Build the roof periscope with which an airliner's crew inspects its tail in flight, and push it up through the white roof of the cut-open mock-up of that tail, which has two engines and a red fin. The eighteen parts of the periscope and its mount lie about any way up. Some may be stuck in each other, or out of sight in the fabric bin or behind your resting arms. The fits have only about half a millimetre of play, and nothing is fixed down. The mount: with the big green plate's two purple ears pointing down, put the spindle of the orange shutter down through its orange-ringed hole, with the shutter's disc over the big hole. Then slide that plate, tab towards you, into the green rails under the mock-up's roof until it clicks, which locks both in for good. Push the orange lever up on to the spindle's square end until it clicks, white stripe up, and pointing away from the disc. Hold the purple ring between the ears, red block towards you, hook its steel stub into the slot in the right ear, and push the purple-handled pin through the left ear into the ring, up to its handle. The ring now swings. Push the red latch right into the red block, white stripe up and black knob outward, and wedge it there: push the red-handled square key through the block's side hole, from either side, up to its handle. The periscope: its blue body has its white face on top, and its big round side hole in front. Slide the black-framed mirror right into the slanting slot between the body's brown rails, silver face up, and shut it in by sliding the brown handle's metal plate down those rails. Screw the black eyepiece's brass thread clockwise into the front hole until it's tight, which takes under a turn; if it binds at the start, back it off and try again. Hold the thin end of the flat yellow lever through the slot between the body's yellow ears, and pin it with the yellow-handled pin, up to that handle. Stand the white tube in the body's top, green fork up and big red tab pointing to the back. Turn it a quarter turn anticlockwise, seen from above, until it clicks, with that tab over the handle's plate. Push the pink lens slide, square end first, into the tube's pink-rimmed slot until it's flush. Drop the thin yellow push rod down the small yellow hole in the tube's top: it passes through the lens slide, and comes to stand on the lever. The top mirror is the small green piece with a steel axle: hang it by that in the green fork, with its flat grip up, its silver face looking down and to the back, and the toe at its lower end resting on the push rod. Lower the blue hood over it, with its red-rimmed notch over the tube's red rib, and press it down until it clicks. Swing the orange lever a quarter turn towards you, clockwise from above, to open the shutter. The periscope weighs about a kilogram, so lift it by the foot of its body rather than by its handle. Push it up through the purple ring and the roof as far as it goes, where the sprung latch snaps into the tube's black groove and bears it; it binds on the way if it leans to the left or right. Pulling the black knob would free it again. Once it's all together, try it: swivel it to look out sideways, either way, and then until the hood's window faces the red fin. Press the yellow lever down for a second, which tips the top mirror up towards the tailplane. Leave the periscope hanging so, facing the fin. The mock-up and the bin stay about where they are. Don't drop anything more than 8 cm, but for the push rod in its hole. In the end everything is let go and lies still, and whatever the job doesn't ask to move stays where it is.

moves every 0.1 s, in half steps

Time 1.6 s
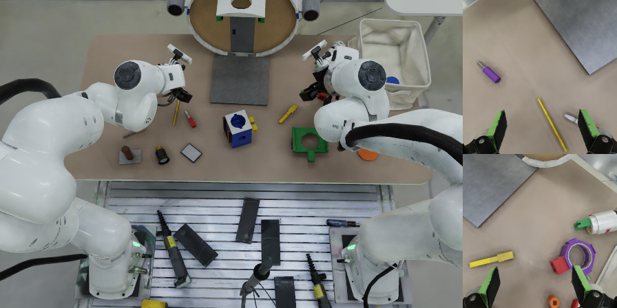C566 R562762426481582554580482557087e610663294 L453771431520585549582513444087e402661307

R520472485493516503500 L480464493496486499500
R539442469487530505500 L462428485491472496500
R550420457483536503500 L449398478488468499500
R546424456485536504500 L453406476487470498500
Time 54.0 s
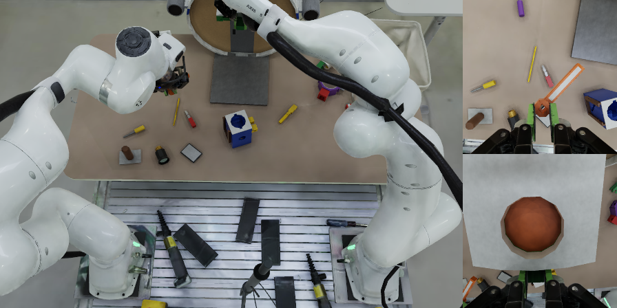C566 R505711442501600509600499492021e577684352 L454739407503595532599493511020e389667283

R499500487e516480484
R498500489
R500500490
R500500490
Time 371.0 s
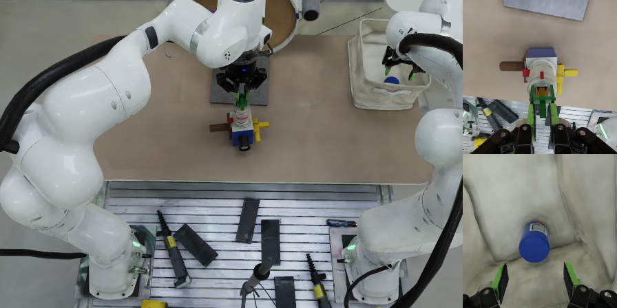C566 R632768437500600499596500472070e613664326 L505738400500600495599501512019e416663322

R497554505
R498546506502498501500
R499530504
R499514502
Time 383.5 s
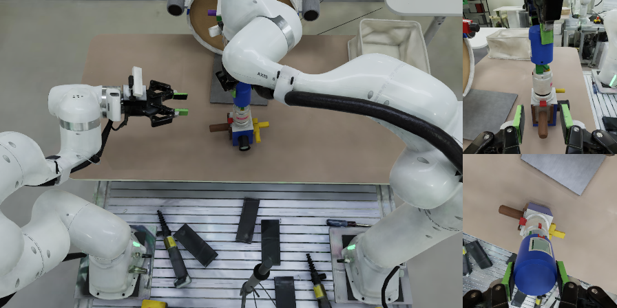C566 R506728399501600499589500545052e594665320 L467739395596523512513501401047e381669283

R498512499
R500512500
R500512500
R500512500
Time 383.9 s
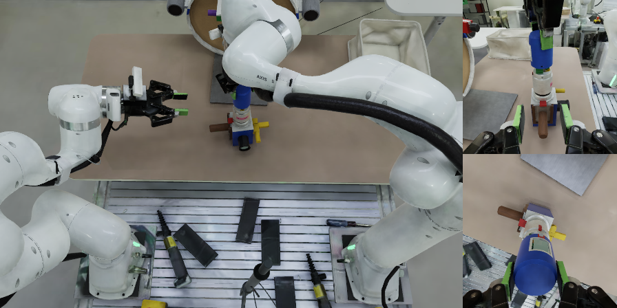C566 R505731399501600499589500545052e594665320 L467739395596523512513501401047e381669283

R500512497
R500512497
R498506499
hold
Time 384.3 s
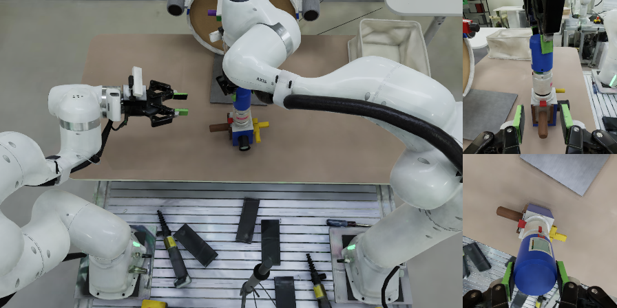C566 R505733399501600499589500545052e594664320 L467739395596523512513501401047e381669283

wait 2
R498502499
R500506500
R500510500
R500512500
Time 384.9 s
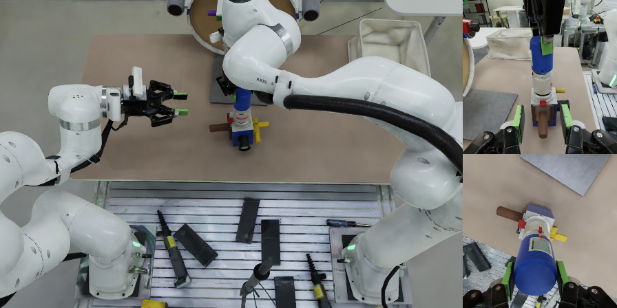C566 R506734399501600498589500545052e594664320 L467739395596523512513501401047e381669283

R498512499
R498510499
R498510499
R500510500
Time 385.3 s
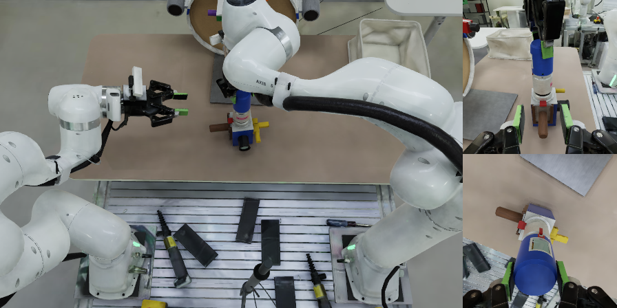C566 R505736399501600499589500545052e594664320 L467739395596523512513501401047e381669283

R500510500
R501510498
R501510498
R501514498
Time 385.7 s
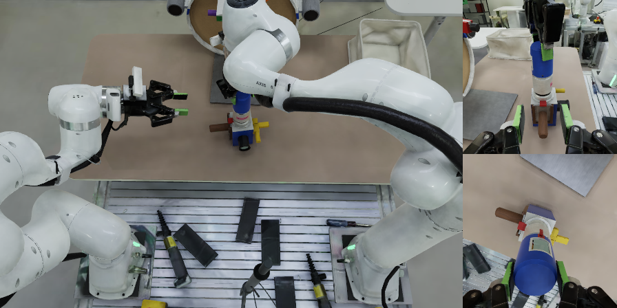C566 R505737399500600499589500545052e594664320 L467739395596523512513501401047e381669283

R501516498
R500514500
R500512500
R500516500
R500520500
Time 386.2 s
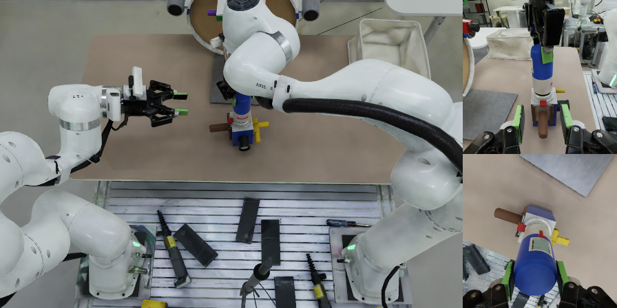C566 R505739399500600499589500545052e594664320 L467739395596523512513501401047e381669283

R500524500
R500500500
hold
hold
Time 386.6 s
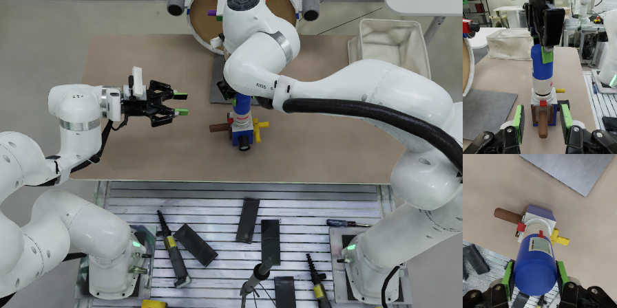C566 R506739399500600499589500545052e594664320 L467739395596523512513501401047e381669283

hold
hold
hold
R500500500502500501516
R500500500502500501516
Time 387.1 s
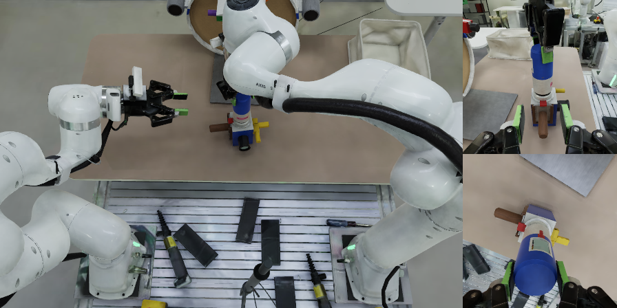C566 R505739399500600499589500545054e594664320 L467739395596523512513501401047e381669283

R500500500502500501516
R501500498500500500510
hold
hold
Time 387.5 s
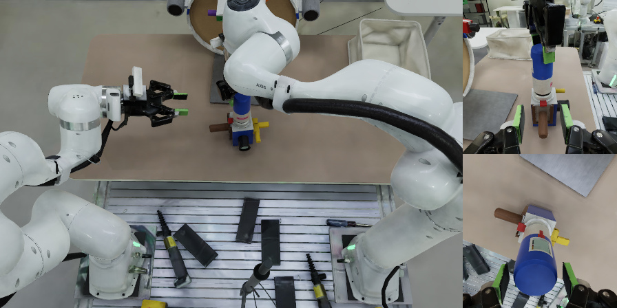C566 R505739399500600499589500545067e594664320 L467739395596523512513501401047e381669283

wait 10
R499478502
R500456500
R506444512500504507462
R511450523501510516462
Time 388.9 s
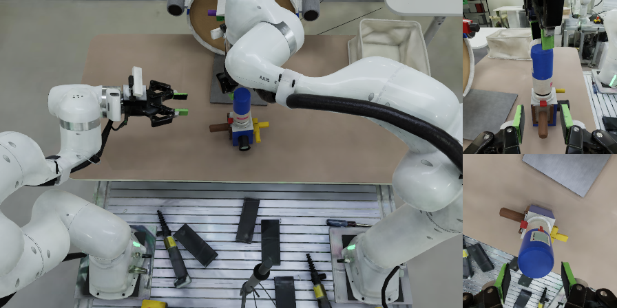C566 R506730400496600500590504543059e595664318 L467739395596523512513501401047e381669283

R518474540501514526466
R519488546504516530476
R520498548504518532485
R521498547506518533494
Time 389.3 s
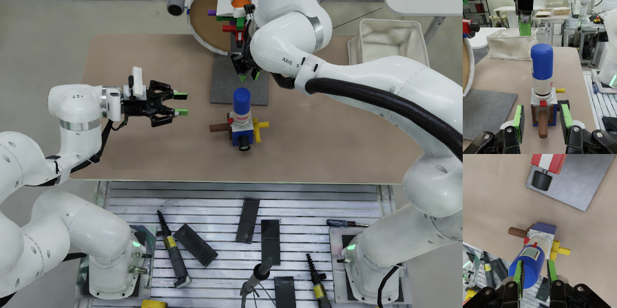C566 R510727410475597504592523531030e600663314 L467739395596523512513501401047e381669283

R521496542504516532500
R527496541504516532500
R525494540503518534500
R528494540504518535500
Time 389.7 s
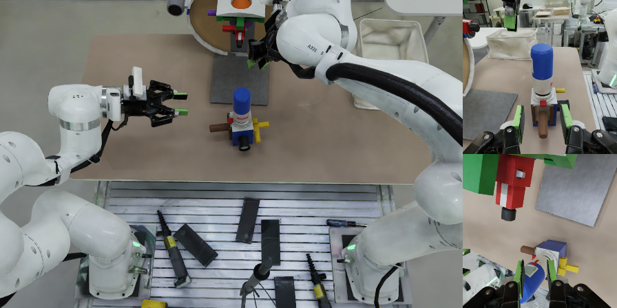C566 R514725419456589510589541521030e604662310 L467739395596523512513501401047e381669283

R532494535504516532500
R533494533504516532500
R534492534504518532500
R536494533506518533500
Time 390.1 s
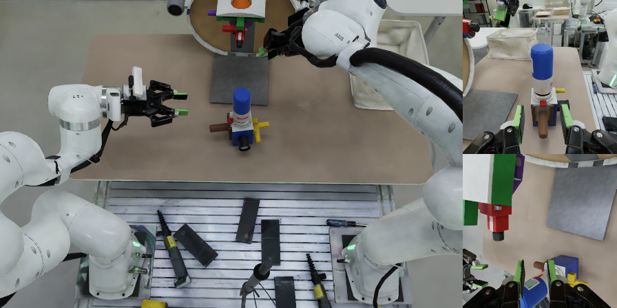C566 R523723427436574521577563510030e609662305 L467739395596523512513501401047e381669283

R535494530504516532500
R534492532504516532500
R532492538504518532500
R529492538506518533500
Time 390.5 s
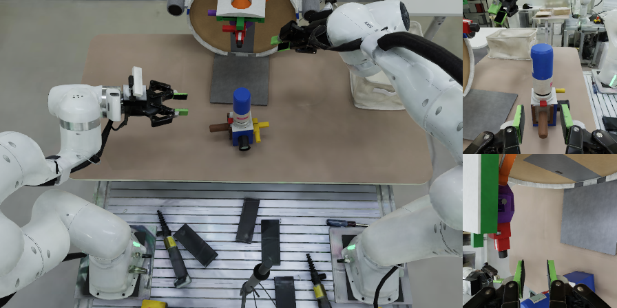C566 R530722434426559531563578503030e612662304 L467739395596523512513501401047e381669283

R523492541506516533500
R519490546506516533500
R513492554506518533500
R510494559506518533500
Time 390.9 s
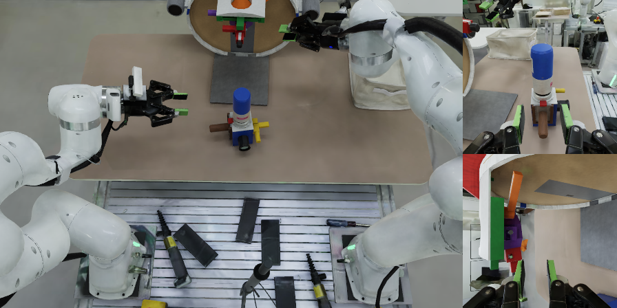C566 R535720445418536545540592499030e612662308 L467739395596523512513501401047e381669283

R502490566506518533500
R497488569506516533500
R493490569506516529500
R491492557504514525500
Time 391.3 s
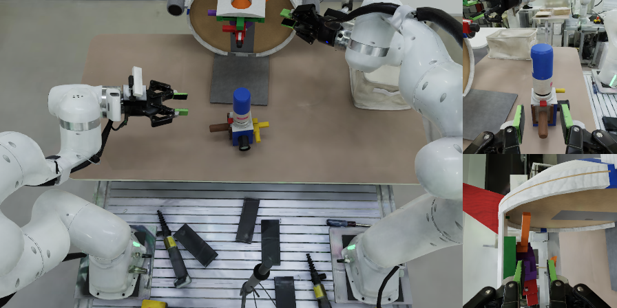C566 R536718458419516556518598498030e608663317 L467739395596523512513501401047e381669283

R492492546503510520500
R494494525502504511500
R495496524501504508500
R495494524503506510500
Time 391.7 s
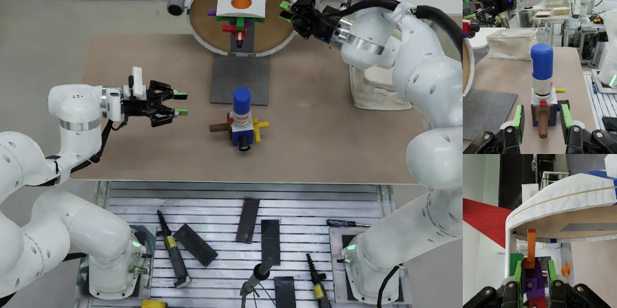C566 R536717463420509559510599498030e606663321 L467739395596523512513501401047e381669283

R494496525503506510500
R493500520501504508500
R494496518501502508500
R497496518503502507500
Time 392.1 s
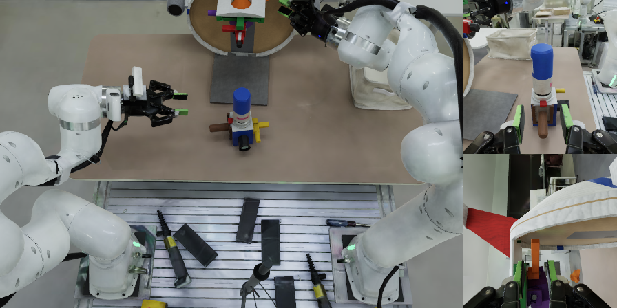C566 R535716467422503563503600499030e604664324 L467739395596523512513501401047e381669283

R497500518501502506500
R497496518500504507500
R495496511
R494500505
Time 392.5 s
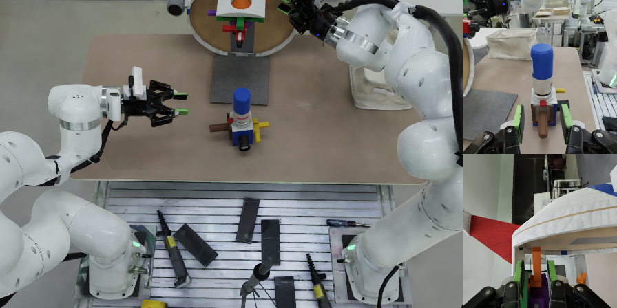C566 R535716470424500564499600499030e603665326 L467739395596523512513501401047e381669283

R496500502
R496498502
R496498502
hold
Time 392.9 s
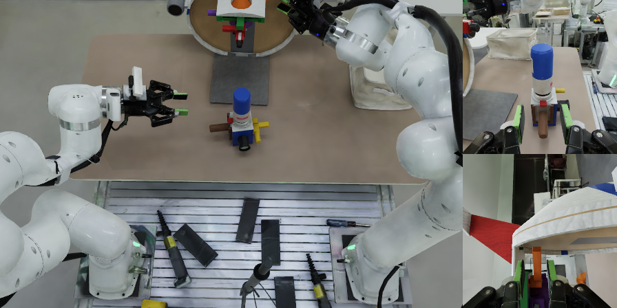C566 R535716470423500564499600499030e603665327 L467739395596523512513501401047e381669283

hold
hold
hold
R489500509
R481500516
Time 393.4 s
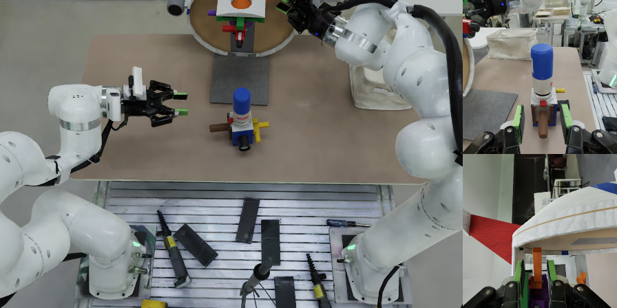C566 R533716471423500564499600499030e603665327 L467739395596523512513501401047e381669283

R476502520
R486502512
R491498509
R491498509
